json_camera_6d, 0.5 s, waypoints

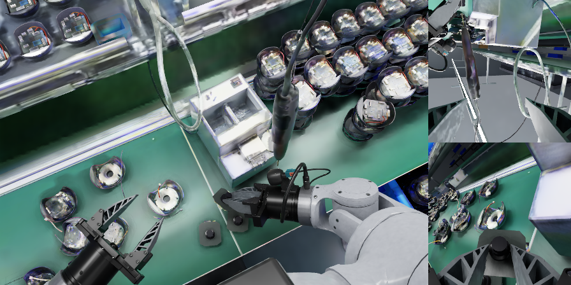R 34 119 730, -88 -1 47, 44 -39 81, 21. L -116 113 580, 65 -71 26, -76 -58 29, 61. Camera 802, 0 -35 -94
{"right": {"position": [0.034, 0.119, 0.730], "rotation": [-0.174, -0.920, -0.352, 0.435, -0.392, 0.810], "gripper": 0.021}, "left": {"position": [-0.116, 0.113, 0.580], "rotation": [0.052, 0.390, 0.919, -0.757, -0.584, 0.291], "gripper": 0.061}}

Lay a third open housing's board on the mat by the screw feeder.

{"right": {"position": [0.094, 0.135, 0.757], "rotation": [-0.480, -0.650, -0.590, 0.413, -0.760, 0.501], "gripper": 0.009}, "left": {"position": [-0.116, 0.113, 0.580], "rotation": [0.052, 0.390, 0.920, -0.757, -0.585, 0.291], "gripper": 0.062}}
